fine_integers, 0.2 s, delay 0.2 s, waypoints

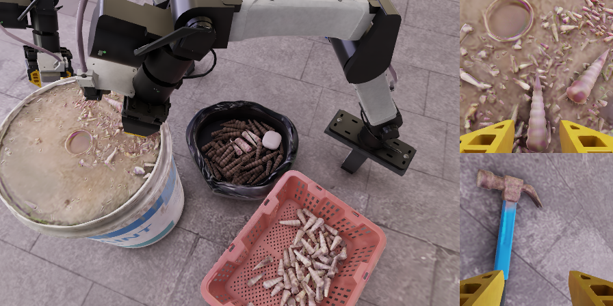R 357 -453 187, 50 9 -86, 80 -43 42, 47. L 371 -52 394, 34 -41 -85, -77 -64 0, 32. Camera 512 262 845, -36 -28 -89, -59 81 -1
35652,-45342,18705,23960,15449,7236,4736,37062,-5212,39366,25445,-11912,7357,3246

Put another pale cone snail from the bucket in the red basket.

35623,-45235,18604,23894,15398,7217,4792,36982,-5109,38043,25654,-11896,7041,3268
